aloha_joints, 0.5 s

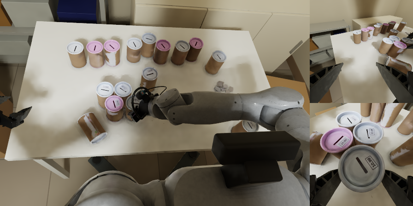R joints -28 -68 -8 -101 97 30 -45, 384 117 75, 41 40 -82, 71 -71 0, 69. L joints 153 -22 -138 -82 -54 4 -51, 351 508 178, 71 -39 -58, -48 -88 1, 83. Camera 2 179 856, 45 -16 -88, -9 -99 14
[2.675, -0.390, -2.411, -1.425, -0.949, 0.073, -0.897, 1.00, -0.489, -1.184, -0.134, -1.765, 1.692, 0.530, -0.791, 0.84]

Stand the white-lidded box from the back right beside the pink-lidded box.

[2.675, -0.390, -2.411, -1.425, -0.949, 0.073, -0.897, 1.00, -0.494, -1.216, -0.136, -1.721, 1.681, 0.526, -0.776, 0.71]
